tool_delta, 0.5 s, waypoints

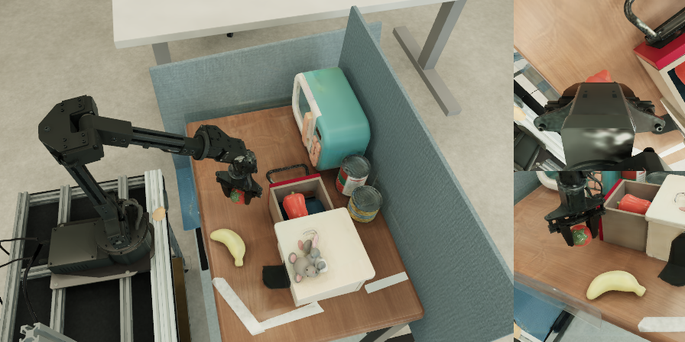R -37 731 423, -1 100 1, 92 1 -39, 38. Camera 801, 0 83 55, 100 0 0

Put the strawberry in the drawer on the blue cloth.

R512533453495496534484
